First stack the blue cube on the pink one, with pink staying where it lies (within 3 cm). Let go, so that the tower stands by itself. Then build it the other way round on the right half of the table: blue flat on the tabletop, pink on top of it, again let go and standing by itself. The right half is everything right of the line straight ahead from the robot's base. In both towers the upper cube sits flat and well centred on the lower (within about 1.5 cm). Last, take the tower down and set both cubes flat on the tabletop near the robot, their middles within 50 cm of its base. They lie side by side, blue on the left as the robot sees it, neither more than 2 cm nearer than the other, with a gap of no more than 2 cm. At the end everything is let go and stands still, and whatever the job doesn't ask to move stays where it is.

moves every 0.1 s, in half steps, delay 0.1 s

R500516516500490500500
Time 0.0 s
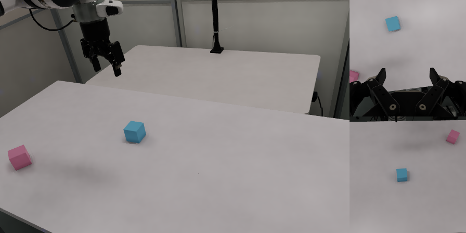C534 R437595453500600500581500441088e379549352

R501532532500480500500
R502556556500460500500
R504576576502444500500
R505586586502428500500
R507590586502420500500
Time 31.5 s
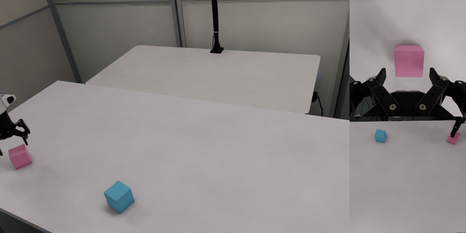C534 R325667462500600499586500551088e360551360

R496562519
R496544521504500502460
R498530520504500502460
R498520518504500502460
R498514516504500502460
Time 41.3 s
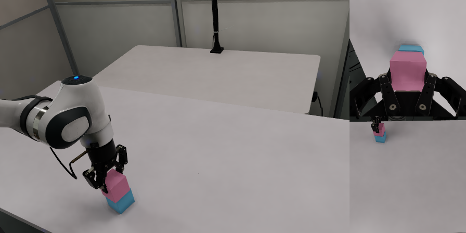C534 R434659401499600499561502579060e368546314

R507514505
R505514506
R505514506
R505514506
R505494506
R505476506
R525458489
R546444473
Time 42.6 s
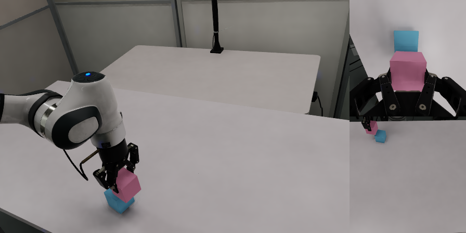C534 R445654395498600503564499577060e369546312

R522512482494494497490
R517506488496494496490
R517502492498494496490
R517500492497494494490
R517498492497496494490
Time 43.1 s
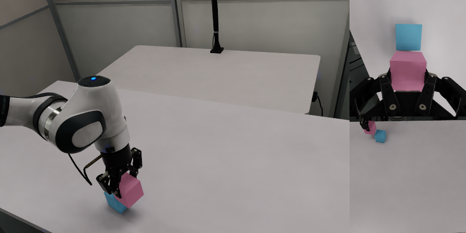C534 R446656393497600501563501578060e369546312

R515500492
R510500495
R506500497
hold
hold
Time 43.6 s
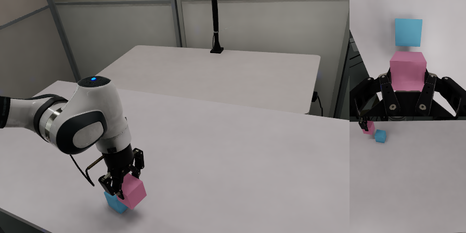C534 R448656391500600500562500579060e369546313

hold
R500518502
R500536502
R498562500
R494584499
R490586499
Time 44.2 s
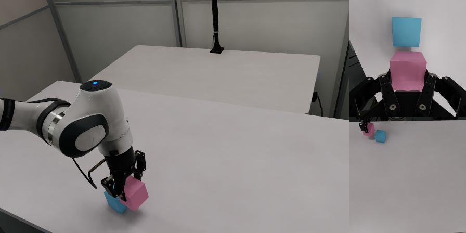C534 R449662392501600500562500579060e371545316

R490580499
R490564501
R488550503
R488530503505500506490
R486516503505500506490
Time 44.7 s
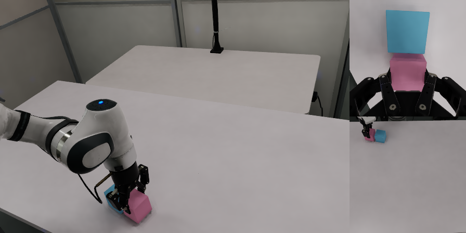C534 R449673392502600498561501579060e374545323

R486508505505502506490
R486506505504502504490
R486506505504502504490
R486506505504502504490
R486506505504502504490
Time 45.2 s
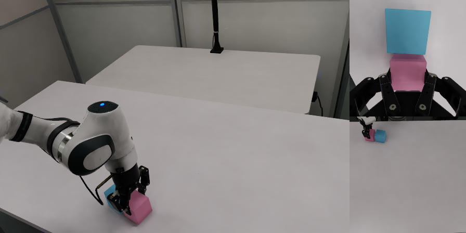C534 R449674391501600498561501579060e375545324

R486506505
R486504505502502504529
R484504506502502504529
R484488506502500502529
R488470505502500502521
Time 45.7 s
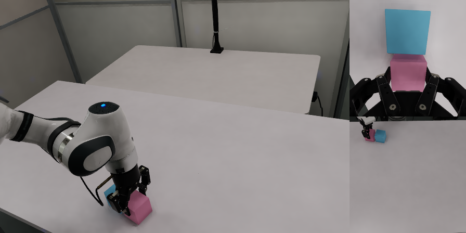C534 R449674392500600499561501579073e375545323

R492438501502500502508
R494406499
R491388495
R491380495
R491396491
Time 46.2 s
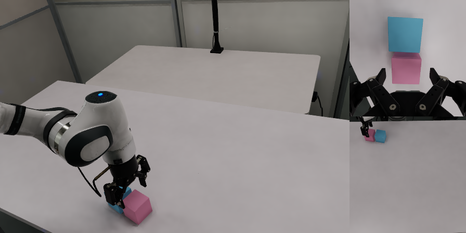C534 R448665393499600501561499579088e373545319

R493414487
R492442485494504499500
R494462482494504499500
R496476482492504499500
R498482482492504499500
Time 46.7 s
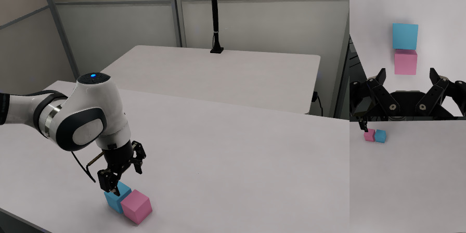C534 R448654394499600503560498580088e369546312

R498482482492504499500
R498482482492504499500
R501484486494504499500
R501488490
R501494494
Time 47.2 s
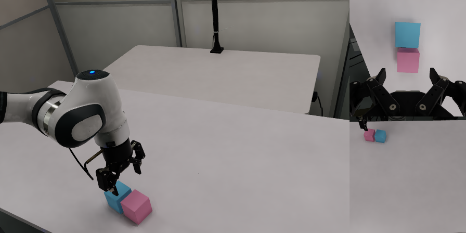C534 R447652393499600500561501579088e369546312

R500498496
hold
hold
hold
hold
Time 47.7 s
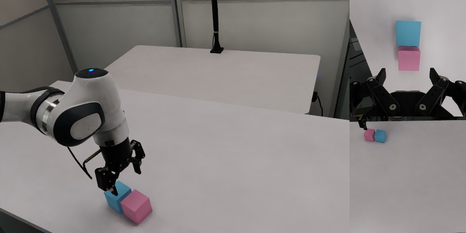C534 R447651392499600499562501579088e368546311

hold
hold
hold
hold
hold
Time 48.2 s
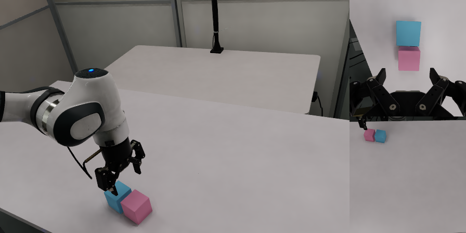C534 R447651392499600499562501579088e368546311

hold
hold
hold
hold
hold
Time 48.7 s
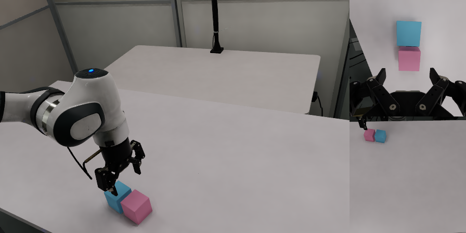C534 R447652392499600499562501579088e368546311

done
